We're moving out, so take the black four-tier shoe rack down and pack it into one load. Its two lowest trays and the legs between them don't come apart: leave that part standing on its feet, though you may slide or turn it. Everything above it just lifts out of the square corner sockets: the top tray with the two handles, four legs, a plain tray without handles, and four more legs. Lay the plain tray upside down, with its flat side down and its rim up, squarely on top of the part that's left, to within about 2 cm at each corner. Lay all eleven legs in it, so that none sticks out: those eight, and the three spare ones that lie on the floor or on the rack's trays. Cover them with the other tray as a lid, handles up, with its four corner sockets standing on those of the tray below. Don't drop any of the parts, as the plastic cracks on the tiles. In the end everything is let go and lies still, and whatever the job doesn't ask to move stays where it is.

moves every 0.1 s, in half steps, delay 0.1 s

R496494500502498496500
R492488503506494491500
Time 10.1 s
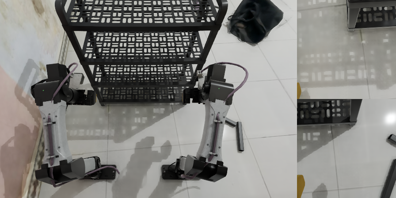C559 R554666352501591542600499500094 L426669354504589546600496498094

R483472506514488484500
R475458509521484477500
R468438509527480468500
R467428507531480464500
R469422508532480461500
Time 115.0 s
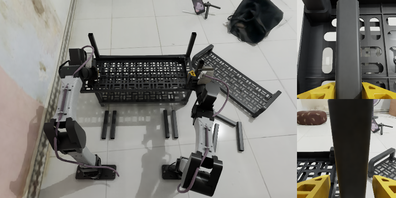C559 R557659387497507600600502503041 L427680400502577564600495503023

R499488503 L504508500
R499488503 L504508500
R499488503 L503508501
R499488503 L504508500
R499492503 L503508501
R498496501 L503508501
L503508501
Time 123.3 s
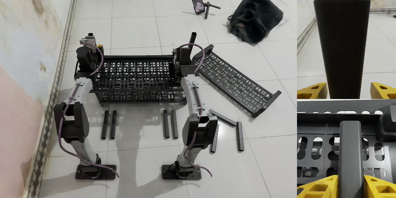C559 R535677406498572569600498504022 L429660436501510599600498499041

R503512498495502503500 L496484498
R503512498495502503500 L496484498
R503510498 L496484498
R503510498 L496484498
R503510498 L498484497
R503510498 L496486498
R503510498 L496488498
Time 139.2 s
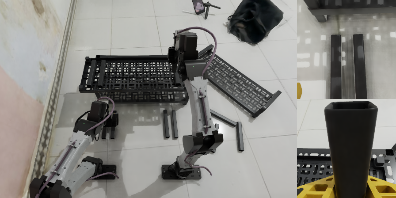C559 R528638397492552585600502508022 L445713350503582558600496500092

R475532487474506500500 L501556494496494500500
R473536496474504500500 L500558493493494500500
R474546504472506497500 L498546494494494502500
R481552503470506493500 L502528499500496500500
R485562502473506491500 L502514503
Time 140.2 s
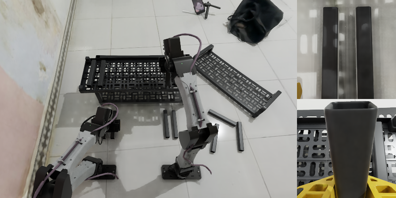C559 R521655391498574568600499503022 L446727347502587550600497502092

R503558512 L500478514511498498500
R503570527492500498500 L500478514511498498500
R503582538488500496500 L502478515511498498500
R501590547486500497500 L502478515511498498500
R502612548483500496500 L502478515511498498500
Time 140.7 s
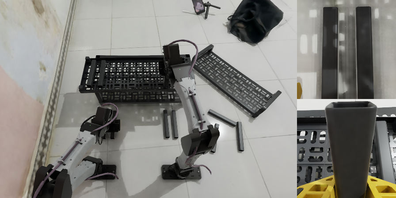C559 R521660394498570572600501503022 L446727347502587550600497502092

R504628547478500495500 L501478516511498498500
R505636535475498494500 L501478516511498498500
R503636524476498496500 L501478516511498498500
R505628516478498495500 L502478515511498498500
R505618511479496497500 L502478515511498498500
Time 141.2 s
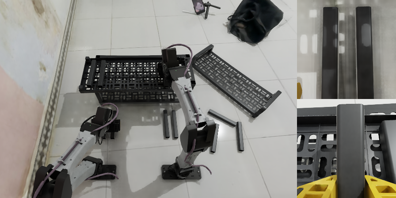C559 R521672401499570572600500502022 L446727347502587550600497502092

R504600507481496496500 L502480515511498498500
R505588504482496497500 L500480514511498498500
R505576504483498496500 L500480514511498498500
R505568504483498496500 L501480513508498497500
R506566501482498497500 L501480513508498497500
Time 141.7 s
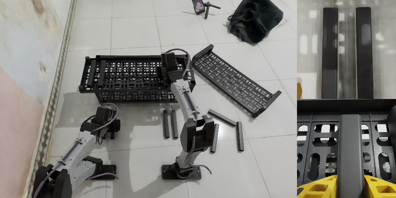C559 R521679402498570571600500502022 L446727347502586550600497502092

R506566501481498496500 L501480513511498498500
R506554501483498496500 L504480514511500498500
R504544502485498498500 L503480512508498497500
R504536502486498497500 L501480513508498497500
R504530502486498497500 L501480513509498499500
R502524503487498499500 L501480513509498499500
R503518508490498499500 L501480513509498499500
R502512511492496498500 L501480513508498497500
R500508512494496499500 L501480513508498497500
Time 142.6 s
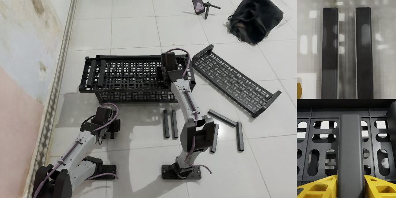C559 R521678401499572570600500502022 L446727347502586550600497502092

R500506514 L501480513509498499500
R500510514 L501480513509498499500
R500510514 L501480513508498497500
R501514513494498499500 L501480513508498497500
R501514513494498499500 L501480513509498499500
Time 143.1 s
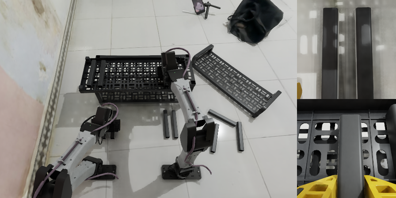C559 R521677401498572570600500502022 L446727347502586550600497502092

R501516513494498499500 L503480512509498499500
R501516513494498499500 L501480513508498497500
R501516513494498499500 L500480514508498497500
R501516513494498499500 L501480513509498499500
R501516513494498499500 L503480512509500499500
R502516511 L501480513509498499500
R502510506 L501480513509498499500
R501506502 L501480513509498499500
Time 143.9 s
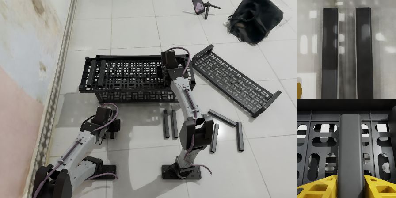C559 R521678402498573569600500503022 L446727347502586550600497502092

R499506503 L500480514508498497500
R501506502 L500480514509498499500
R501506502 L501480513509498499500
R501508502 L503480512509498499500
R501508502 L501480513509498499500
R501506502 L500480514509498499500
R501508502 L500480514509498499500
R501506502 L501480513509498499500
R501506502 L501480513509498499500
R501506502497498499514 L500488514508498497500
R501506502497498499507 L498496515508498497500
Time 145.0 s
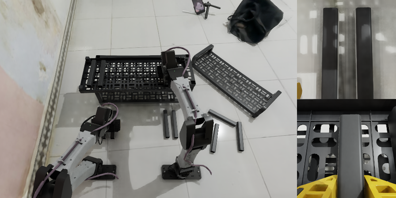C559 R521678402498573569600500503025 L446727347502586551600497502092

R499500503 L496514517508498497500
R500490504500500500500 L494536513
R499484503 L493558507
R500482500 L494566506
R500474493 L495560503497504499500
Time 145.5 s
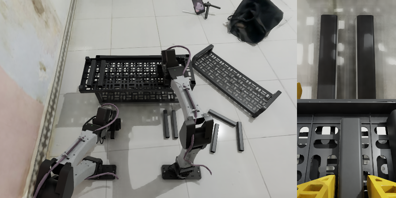C559 R521677402498573568600500503030 L446732352502584554600495503092

R501466490 L496554500
R499452487 L496540498
R497448488 L498528497
R496456490 L498516497
R495464492 L500510500
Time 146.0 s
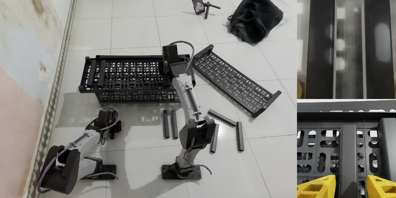C559 R521668400498573568600499503030 L445740352502585553600496502092

R495474492 L498512497
R497478495 L498512494
R496486498 L497512492
R496492498 L497512492
R494498499 L497512492
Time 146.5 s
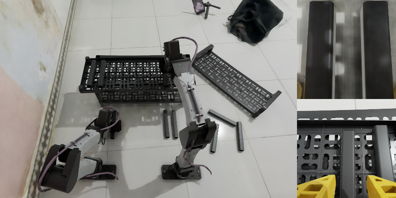C559 R522662398498573569600500503030 L445740353503584555600496502092

R496502500 L496512490
R496504500 L497506492497500499460
R496504500 L498500494498500501460
R496504500 L500498496498500501479
R496506500 L500498496
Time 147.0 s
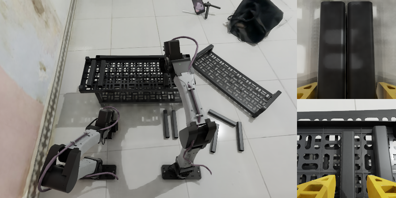C559 R522662398498573569600500503030 L445740353503584555600496501053

R497510499 L500498496
R497510499 L501498497
R497510499 L501498497
R497510499 L498498497
R497510499 L498498497
R497510499
R497510499
R497510499
R499510498
R499510498
R497510499
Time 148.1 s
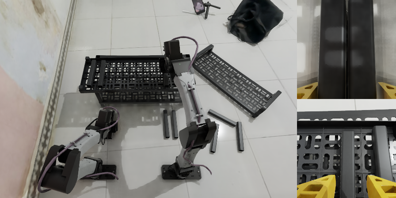C559 R522662398498573569600500503030 L445740353503584554600496502052

R497510499
R497510499
R497510499
R499510498 L501498502500500500495
R499508498 L501498502500500500495
R499504498 L499498503500498500494
L499498503502498499494
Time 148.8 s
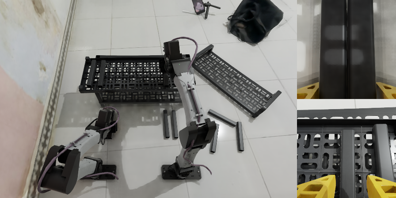C559 R522663398498573568600500503030 L445740352503584554600496501047

L499498503502498499494
L499498503502498499495
L499498503502498499495
R514504491497502499500 L502482511504500500507
R530504483497504499500 L504468517509500499500
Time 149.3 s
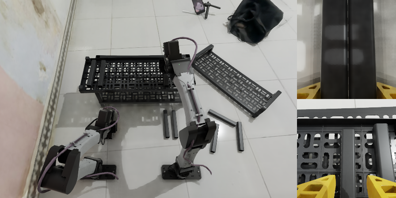C559 R522663398498573568600499503030 L445740352503585553600496501045

R554494470500508500500 L503450519509500499500
R575476462506510501500 L503432524512498497500
R564462466508508502500 L505436530515498498500
R560460464510506501506 L507432526516498495500
R561472461507504500506 L504430514513496494500
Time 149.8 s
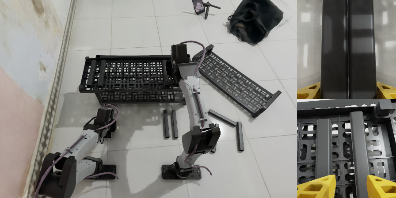C559 R531664393503574567600499496031 L445734352503585553600496502045

R576478456504506500500 L504418514515496493500
R579480452504508500500 L506404513520496490500
R576482447504506500500 L507400507519496488500
R573488447504504500500 L507398500519496488500
R570496446502504499507 L510394496519498488500
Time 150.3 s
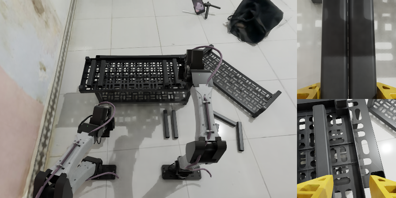C559 R547662385510573567599498487035 L445721349504583555600493504045

R567502445499502498507 L509394492520500490500
R564508445499502498500 L508394490520500490500
R539504461 L509422499516502492500
R537508462499496498500 L509422499516504495500
R543514459497496499500 L507418493511506498500
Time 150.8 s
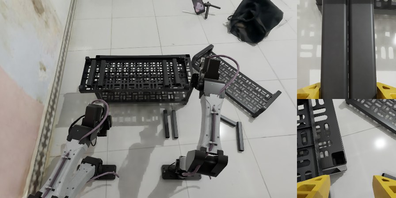C559 R561665376515574565598497480041 L444705345505579561599490505045

R558522449497500499500 L507398489514508500500
R536510463 L509416499516508499500
R532514465500494500508 L506422506514510500500
R539520464498494501508 L503424505509510504500
R554532454497496502500 L503408508510512505500
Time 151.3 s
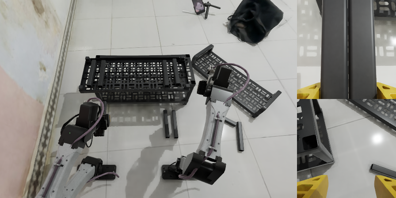C559 R571670368518577561597496476047 L444692341507578563599490502045

R533518470498494501500 L505430511510510505500
R529518472500492500500 L504434521509508504500
R536522468503490501500 L503430527508506505500
R551534458498492501500 L504414536509506504500
R531520473500490500500 L501436528509506504500
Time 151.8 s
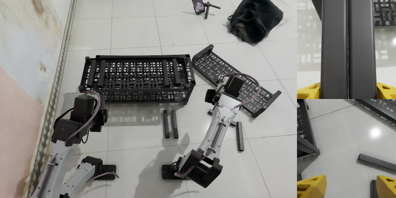C559 R582678360519580558596497473048 L445678343507576564600493497045

R528520480503488501507 L501442535508504502500
R538530481501490502507 L501446542507504503500
R553546471498492504500 L502432556508502502500
R538538481498490504500 L502448544507502503500
R538540481499488506500 L505452549506502501500
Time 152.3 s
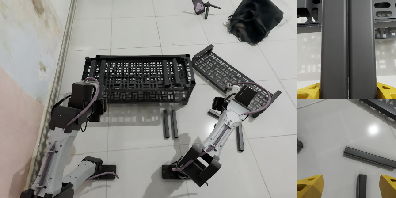C559 R592685354519581556596496473055 L445669351506576565600495497045

R544540479502488503500 L506452558
R555546475502490503500 L507448574
R534536483500490504500 L504462554
R534536483500488504500 L507470555503500501500
R542538480501488502500 L510470565502500499500
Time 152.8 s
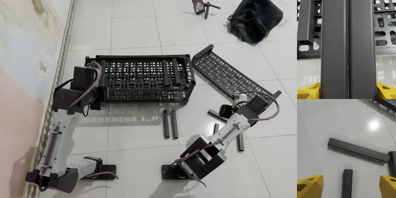C559 R602693349517583554596498473055 L446662362505576564600496497045

R554548473501490502500 L512468582502498499500
R533536481502490503500 L507478560
R530536481502490503500 L507484560502498499500
R538538478502490503500 L511484566501496497500
R550552471500492504500 L515488583
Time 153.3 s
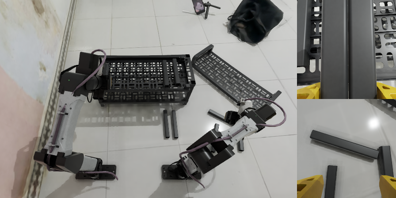C559 R612701344516584552597498475055 L448660374505578562600496497045

R553556468500490504500 L518506588496494498500
R554550470502490503500 L521512586494494499500
R556542472503490501500 L522512583496494498500
R558540475504490500500 L520520580499494498500
R562536477506490498500 L523528578498494501500
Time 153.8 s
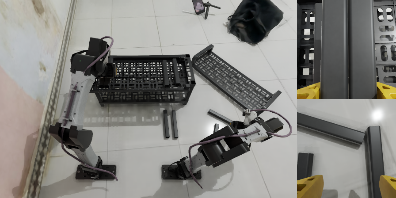C559 R622716336511587548597502475055 L452664390504582557600495500045

R548518486507490496500 L519522556
R535506492507490496500 L516536540498496501500
R528494499508492495500 L510540527499496503500
R529492501510494496500 L508546523499496503500
R524492501510494496500 L507542515
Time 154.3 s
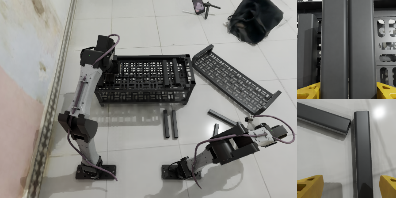C559 R627723332508588547597503478055 L455671398503584554600495502045

R521488503510496496500 L502528506503498501500
R518482505510496496500 L501520502510498501500
R518482505510496496500 L498520494507498500500
R518482505510496496500 L497504492509498499500
R518482505510498496500 L501494497512500500500
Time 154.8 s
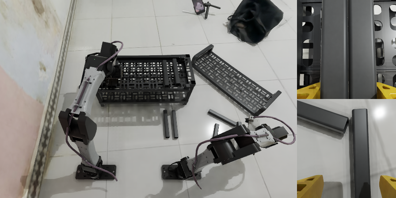C559 R628724331508588547598503479055 L455681399502585552600496503045

R518484505510498496500 L500496500510500501500
R517484504508498497500 L500494500507500500500
R512482504508498497500 L500496500507500500500
R509478506507498496500 L500500500507500500500
R509478506507498496500
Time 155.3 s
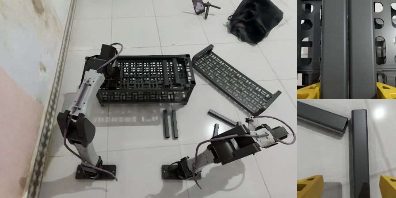C559 R628724331508588547598502479055 L455682399503584555600495503045

R509480506507498496500
R508480505507498496500
R508480505507498496500
R509480506507498496500 L501502502499500503500
R509480506507498496500 L502500506497500502500
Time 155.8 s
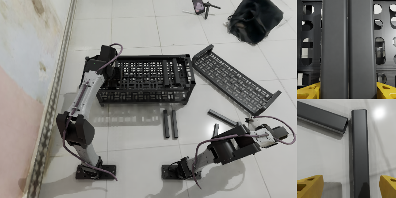C559 R628724331508588547598502479055 L455682399503583556600494502045

R508480505507498496500 L502500506
R508480505507498496500 L501498509
R509480506507498496500 L503498512
R508480505507498496500 L503498512
R508480505507498496500 L503498512
R509480506507498496500 L503498512
R508480505507498496500 L503498512
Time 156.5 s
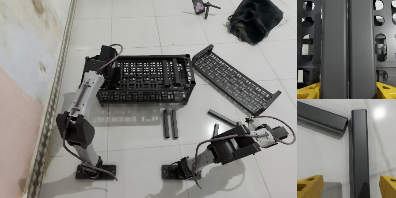C559 R628724331508588547598502479055 L455682398503583555600495503045

R508480505507498496500 L502498511
R508480505507498496500 L502498506
R508480505507498496500
R508480505507498496500
R508480505505498497500
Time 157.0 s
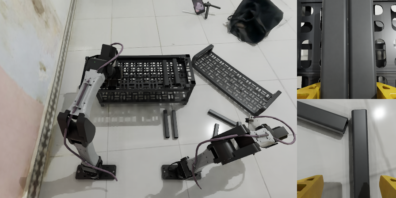C559 R628723331508588547598502479055 L455682400502583555600495503045

R508480505505498497500
R509482504505498497500
R507484503
R506486501
R506488501
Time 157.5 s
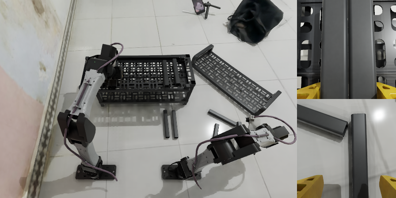C559 R628723332508587548598502480055 L455682400502583555600495503045

R504488500
R504488500
R504488500
R504488500
R504488500
R504490500
R503492501
R502494499
R500496500
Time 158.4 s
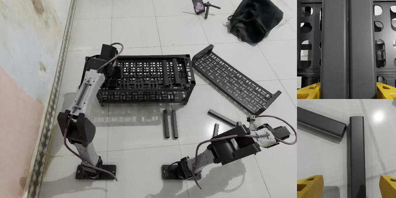C559 R629722332509586550598502480055 L455682400502583555600495503045

hold
hold
R499510498 L500500500500500500514
R497524499499500503500 L500500500500500500508
R494546499499500506500
R491570496496500509500
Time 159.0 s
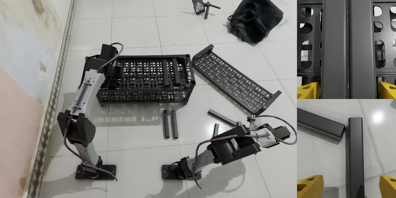C559 R630721332510586550598500480055 L455682400502583555600495503055

R485594495497500514500 L500486500503500501500
R482608495494500516500 L501472502
R482602495495500515500 L502464499
R483590496496500512500 L502468499
R479576497496500512500 L503466493
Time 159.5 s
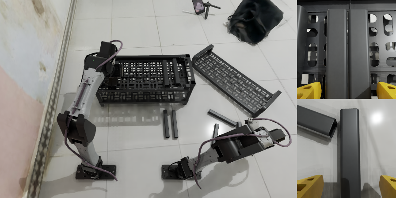C559 R632732333510586550598500480055 L455676399502582557600495503054

R475566494496500512500 L505462492
R475556494496500512500 L503458493
R475550494496500512500 L501460494
R475546494496500512500 L501474497
R475544494496500512500 L502486499
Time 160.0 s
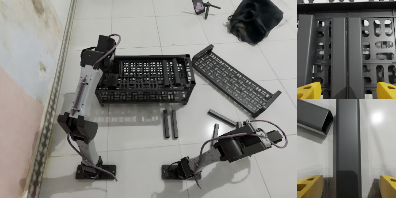C559 R632736333510586550598500480055 L455667397502582557600496502054

R475542494496500512500
R475542494496500512500 L501504502
R481532496496500509474 L501506502
R485526498497500507474 L501508502
R489520498497500507486 L501508502
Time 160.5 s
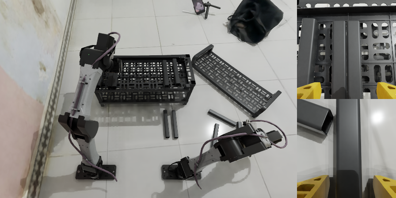C559 R632737333510586550598501480036 L456665397502582557600496502054

R490516499 L500508500
R494510499498500504500 L500508500
R498506501 L500508500
R498506501 L499510498496498500500
R498506501 L497512495
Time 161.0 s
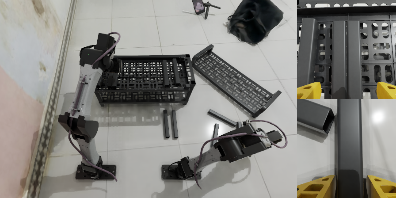C559 R632736333509586550598501480029 L455665397502582557600496502054

R496508500 L497512495
R496508500 L498510497
R497508499 L498510497
R498508501 L498510497
R498508501 L498510497
R497510499 L498510497
R496510500 L498510497
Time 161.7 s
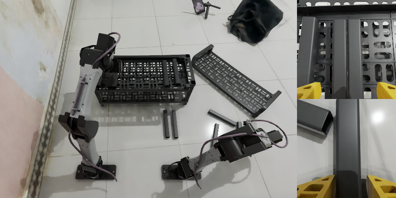C559 R632736333509586550598501480029 L455666397502583556600496502054

R496510500 L498508497
R496510500 L499504498
R496510500
R496510500 L499494498
R496510500 L499492498
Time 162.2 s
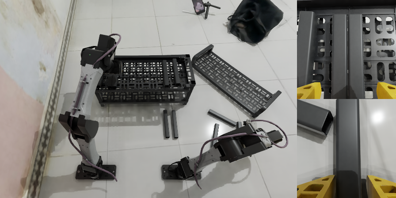C559 R632736333509586550598501480029 L455668396501584554600496503054

R496510500 L499492498
R496510500 L499494498
R497510499 L499492498
R497510499 L499492498
R497510499 L499490498
R497510499 L499490498
R497510499498500501495 L499490498
R497508499498500501495 L499490498
R497508499498500501494 L499490498
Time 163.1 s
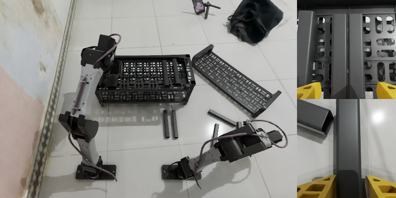C559 R632736333509586550598501480026 L455668396501584554600496503054

R498506497498500501494 L499490498
R498506497498500501494 L499490498
R499506498498500501494 L499490498
R497506499498500501495 L499490498
R497506499498500501507 L499490498
